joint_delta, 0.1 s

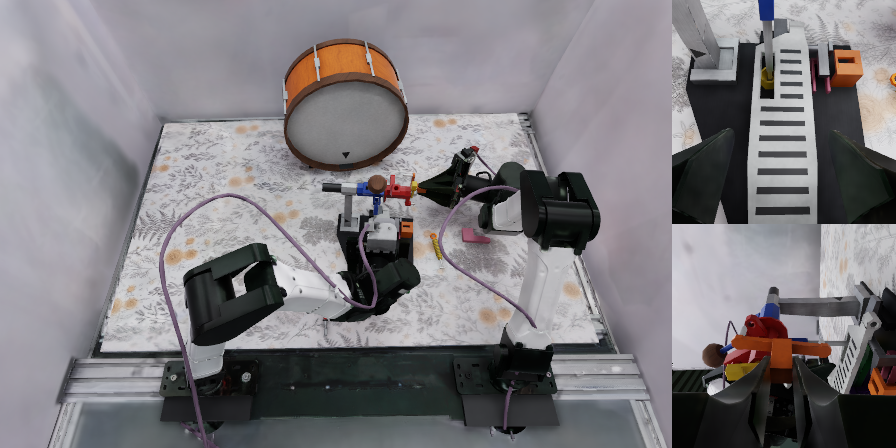R joints -6 129 55 79 -77 100, 407 -171 123, 33 95 1, -8 4 -100, 16. L joints -71 111 57 14 -56 -39, 267 -57 65, 92 -11 -36, -10 -99 5, 77. Camera -126 23 853, 51 2 -86, 0 -100 -2

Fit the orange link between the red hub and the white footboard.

R507503486546511503484 L500500500500500500501
